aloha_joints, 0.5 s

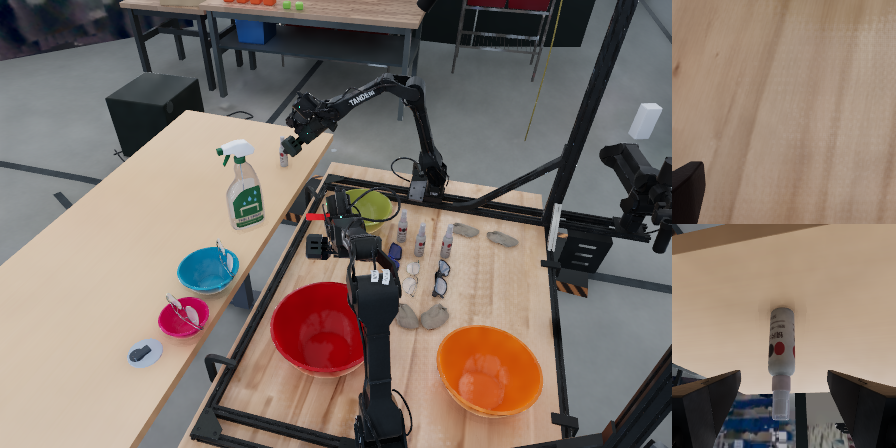R joints -86 108 75 -13 13 12, 503 -463 135, 68 -17 -71, 24 97 -1, 72. L joints 26 111 81 -24 7 10, 194 0 122, 14 -57 -81, -97 -23 -1, 69. Camera -33 887 981, 21 -74 -64, -96 -27 0
[0.446, 1.941, 1.421, -0.419, 0.119, 0.177, 0.86, -1.506, 1.892, 1.302, -0.225, 0.218, 0.218, 0.91]

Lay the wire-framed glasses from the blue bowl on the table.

[0.792, 2.145, 1.929, -0.690, 0.068, 0.091, 0.86, -1.506, 1.892, 1.302, -0.225, 0.218, 0.218, 0.92]
